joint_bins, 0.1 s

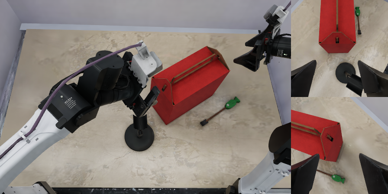R joints -22 113 119 -71 -61 -56, 451 -325 270, 50 75 -44, 80 -59 -8, 86. L joints -43 85 87 -33 12 6, 294 -8 296, 48 -73 -49, -84 -55 0, 85. Camera 13 10 862, 41 -3 -91, 0 -100 3

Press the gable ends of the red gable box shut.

127 131 135 122 128 125 255 128 129 128 128 128 128 254
